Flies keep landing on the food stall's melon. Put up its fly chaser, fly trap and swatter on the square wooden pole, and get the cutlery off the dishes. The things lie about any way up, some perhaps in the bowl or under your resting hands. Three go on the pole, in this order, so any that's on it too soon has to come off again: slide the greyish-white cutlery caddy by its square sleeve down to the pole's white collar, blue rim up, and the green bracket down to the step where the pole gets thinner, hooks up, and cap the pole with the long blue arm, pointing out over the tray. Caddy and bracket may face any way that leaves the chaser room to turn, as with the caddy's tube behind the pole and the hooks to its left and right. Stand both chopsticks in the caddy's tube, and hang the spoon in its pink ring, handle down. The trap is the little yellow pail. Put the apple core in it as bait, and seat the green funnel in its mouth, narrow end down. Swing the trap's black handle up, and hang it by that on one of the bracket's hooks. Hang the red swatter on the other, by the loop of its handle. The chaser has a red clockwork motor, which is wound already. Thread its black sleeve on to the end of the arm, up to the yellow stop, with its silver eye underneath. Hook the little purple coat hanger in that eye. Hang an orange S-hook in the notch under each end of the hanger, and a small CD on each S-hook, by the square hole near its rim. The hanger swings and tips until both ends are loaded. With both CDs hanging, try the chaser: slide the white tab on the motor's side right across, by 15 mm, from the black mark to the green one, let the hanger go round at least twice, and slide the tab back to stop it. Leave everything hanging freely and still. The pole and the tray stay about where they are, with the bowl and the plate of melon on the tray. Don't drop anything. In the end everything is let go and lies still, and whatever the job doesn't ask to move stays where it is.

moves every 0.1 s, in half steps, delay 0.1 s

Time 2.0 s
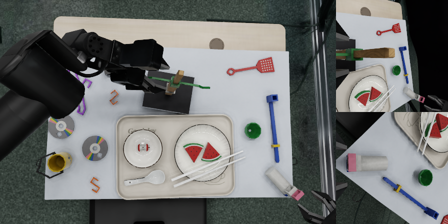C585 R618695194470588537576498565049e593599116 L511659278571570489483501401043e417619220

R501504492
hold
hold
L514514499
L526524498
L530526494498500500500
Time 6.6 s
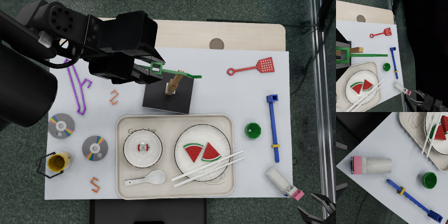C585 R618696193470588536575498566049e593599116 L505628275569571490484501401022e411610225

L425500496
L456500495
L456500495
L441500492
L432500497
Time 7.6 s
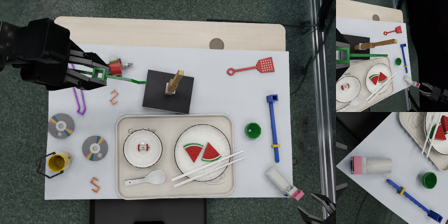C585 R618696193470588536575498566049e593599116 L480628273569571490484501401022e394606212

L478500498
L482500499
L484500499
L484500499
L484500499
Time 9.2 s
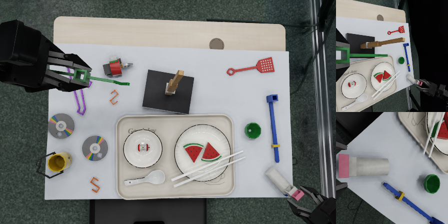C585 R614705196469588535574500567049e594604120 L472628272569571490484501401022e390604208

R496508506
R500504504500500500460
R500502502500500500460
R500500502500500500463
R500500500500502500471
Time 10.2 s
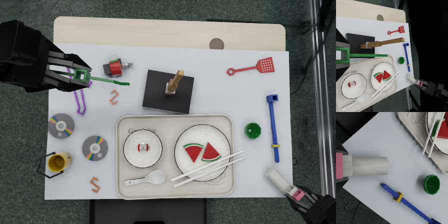C585 R613705198469588536574499567030e594605120 L472628272569571490484501401022e390604208

R500430500
R502454500
R502486498
hold
hold
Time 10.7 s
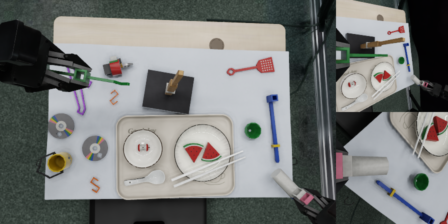C585 R613696198469588536574499567030e593600116 L472628272569571490484501401022e390604208

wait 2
R492490507501494492490
R483478515505486482490
R470464526508474471490
R462456531509466465490
R455446540513460461490
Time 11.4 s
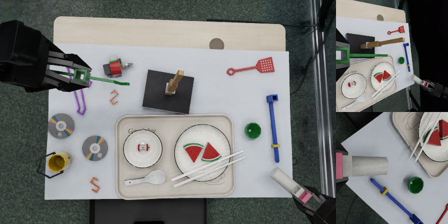C585 R610691201479591536563485576030e592596114 L472628272569571490484501401022e390604208

R453444542513458459490
R453444544513458459490
R453444546515460459490
R454446548515460459490
R454446548513458459490
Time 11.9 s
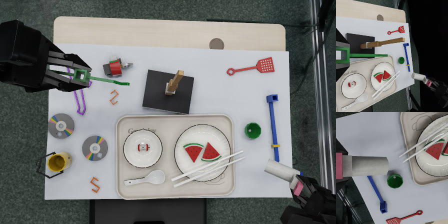C585 R601676212502590543520457588030e594589112 L472628272569571490484501401022e390604208

R454446550513460461490
R454448552513460461490
R454450554513460461490
R454448558513460461490
R451446562513460459490
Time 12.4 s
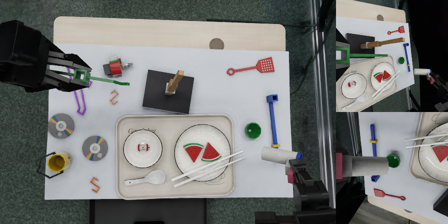C585 R592663226518581557469450581030e600590116 L472628272569571490484501401022e390604208

R447446566513458459490
R441446571513458461490
R440444575515460461490
R432444579515460463490
R426446582515462463490
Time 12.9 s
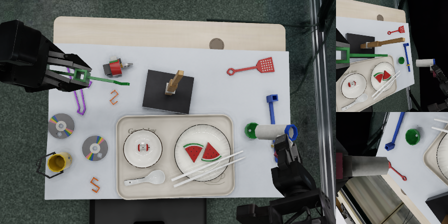C585 R579650242523566572426464557030e609600131 L472628272569571490484501401022e390604208

R422446582514466467490
R420450580512470471490
R416452581514474475490
R412454581512476477490
R402456578511480481490e446572635
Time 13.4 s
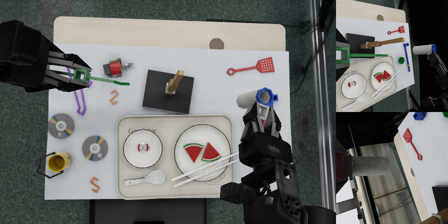C585 R559639261519554582406485532030e610617159 L472628272569571490484501401022e390604208

R396456578511482485490
R383462571507484487490
R376466564505488490490
R385476541506492494490
R401484520506494496490
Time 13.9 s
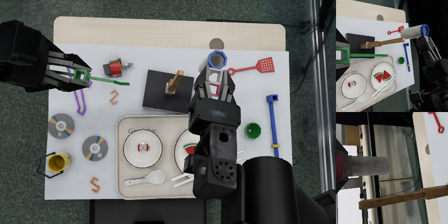C585 R532631277515547587402496519030e590632188 L472628272569571490484501401022e390604208

R428496504
R452498498e452512506
R478500498e472508498
R490502497
hold
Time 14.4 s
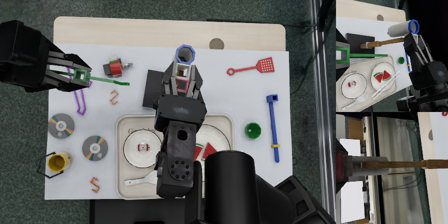C585 R518630278514546588401497517030e577635194 L472628272569571490484501401022e390604208

hold
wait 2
R502516502
R502532506498500500490
R504546504
R504548504
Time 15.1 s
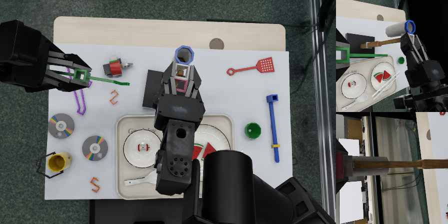C585 R519634279514546588402497517030e578635192 L472628272569571490484501401022e390604208

R502558500
R500562498
R500566496
R500566496
R502540496
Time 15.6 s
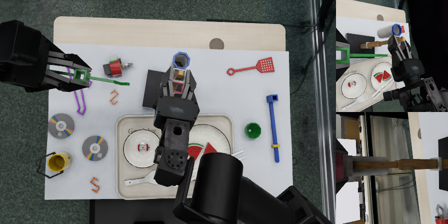C585 R519648280514546588402497517030e581636187 L472628272569571490484501401022e390604208

R502534498
R500536502
R502542498
R502524498
R502520498
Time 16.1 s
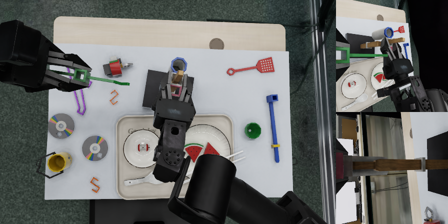C585 R519657279514546587402497517030e581636184 L472628272569571490484501401022e390604208

R500520500
R500522500
R500516500
R500514500
R500516500
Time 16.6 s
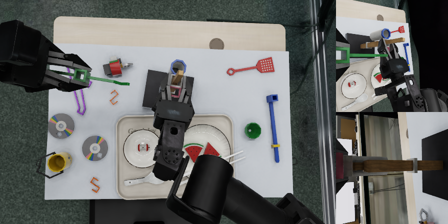C585 R519662279514546587402497517030e581636183 L472628272569571490484501401022e390604208

R500516500
R500510500
R498504500
hold
hold
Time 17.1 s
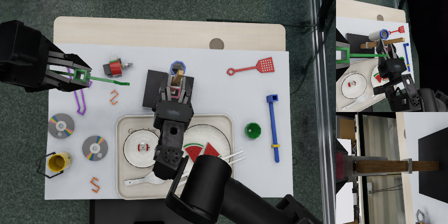C585 R519664279514546587402497517030e581636183 L472628272569571490484501401022e390604208

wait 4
R500502500
R502506500
R502508500
R502508500
R500508500
R500508500
R500508500
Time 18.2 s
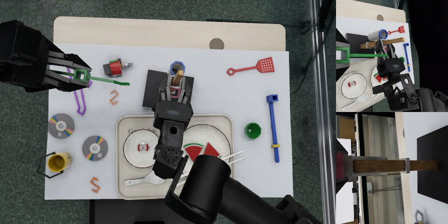C585 R519666279514546588401497517030e581636182 L472628272569571490484501401022e390604208

R500508500
R500508498
R500508498
R500508500
R500508500
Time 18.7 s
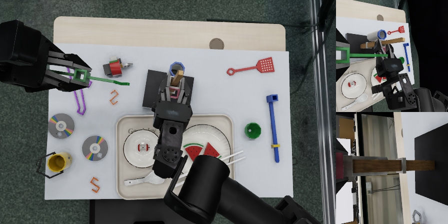C585 R519668279514546588401497517030e581637182 L472628272569571490484501401022e390604208

R500504500
R500502498
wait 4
R500508500
R500516502
R500522500500498500490
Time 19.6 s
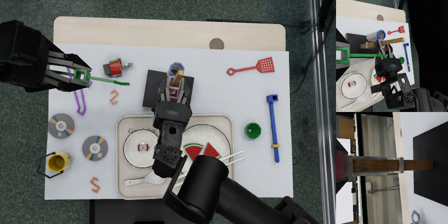C585 R519670279514546588402497517030e580637182 L472628272569571490484501401022e390604208

R500520500
R502524500
R502524500
R502524500
R500524500
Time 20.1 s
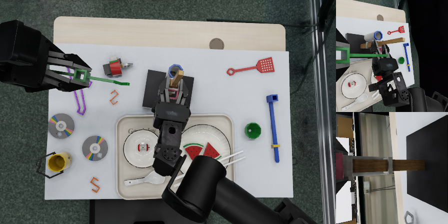C585 R519675279513546588401497516030e580637181 L472628272569571490484501401022e390604208

R500524500
R500524500
R502524500
R502524500e501498508
R502522500498500500490e501498510
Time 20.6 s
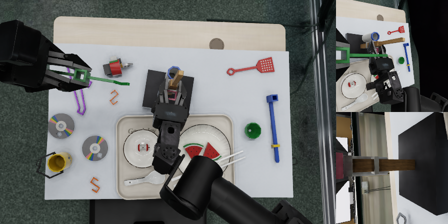C585 R518681279513546588401497516030e578637180 L472628272569571490484501401022e390604208

R502522502
R502514502
R500512502
R500512502
R500514500
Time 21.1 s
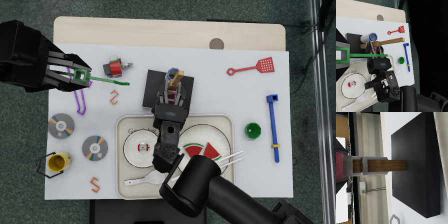C585 R519685279513547587401497516030e578637181 L472628272569571490484501401022e390604208

R500514500498500500490
R500516500
R500510502
R502504502e505498512
Re505498512
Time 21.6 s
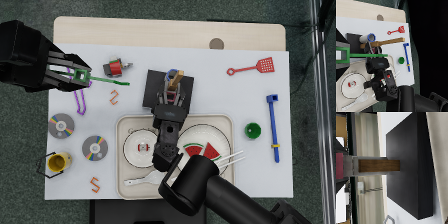C585 R518688279513548587401497516030e577638181 L472628272569571490484501401022e390604208

hold
hold
hold
R502500502498500500514
R502500500498500500512
R500498502500500500510
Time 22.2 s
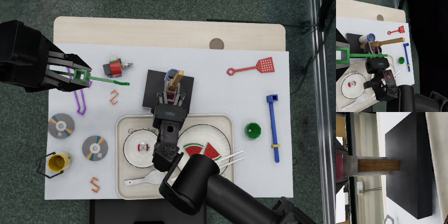C585 R518688279512548587401497516035e578637183 L472628272569571490484501401022e390604208

hold
hold
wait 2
R499490484
R495482466
R496490472
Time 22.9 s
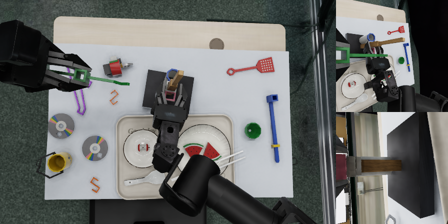C585 R519687279513548587401497516041e578637182 L472628272569571490484501401022e390604208

R496492474
R498488474
R494490472
R496492476
R496494480
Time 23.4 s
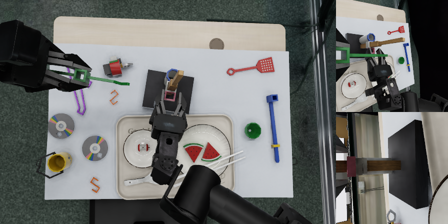C585 R517683272513548587401496516041e581637179 L472628272569571490484501401022e390604208

R497494482
R499494484
R499494484
R499496484
R497498488
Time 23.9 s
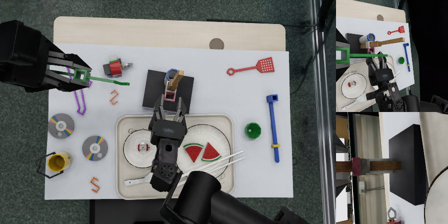C585 R517681269512548587401496516041e582637177 L472628272569571490484501401022e390604208

R500500494
hold
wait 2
R519502485 L526502502
R538500471 L555504506
R555502460 L593504507
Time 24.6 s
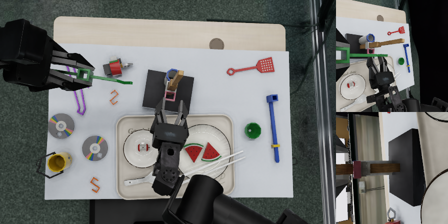C585 R519681266512548587401497516041e584636175 L475629273569571490485501401022e393605210

R561500455 L613506509
R549502464 L635506508
R532502475 L641508511
R515498489 L625506508
R506498498 L601506506
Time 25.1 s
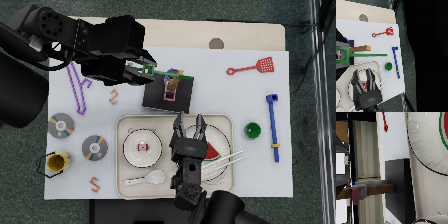C585 R531681257513548587401497516041e595631169 L506631276570571490485501401022e411611224

L571504505
L550502502
L522500504
L508500501
hold
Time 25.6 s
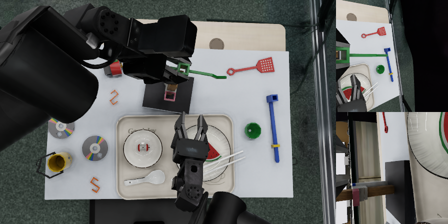C585 R531681257513548587401497516041e596630169 L520632276570571489484501401022e423612229

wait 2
L502508502498500502490
L502518502
L502520500
L500520498
L500522498
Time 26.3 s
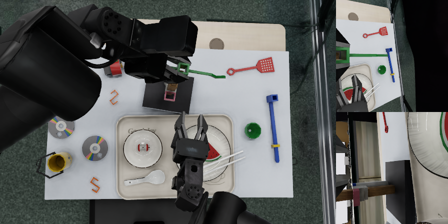C585 R531681257512548587401497516041e596630169 L520635277569572489484500401022e423613229

L500526498
L500540498
L498556498
L498556498
L498554498
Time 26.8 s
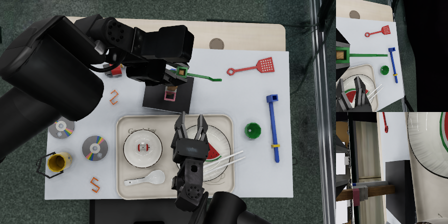C585 R531681257512548587401497516041e596630169 L520643277569571489484500401022e423616227

L498556498
L498556498
L498556498
L500550498
L500532498
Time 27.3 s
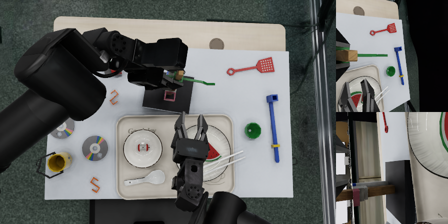C585 R531681257512548587401497516041e596630169 L520656277569572489484500401022e423619223

L500526498
L500526500
L500526498
L500520498
L500516498
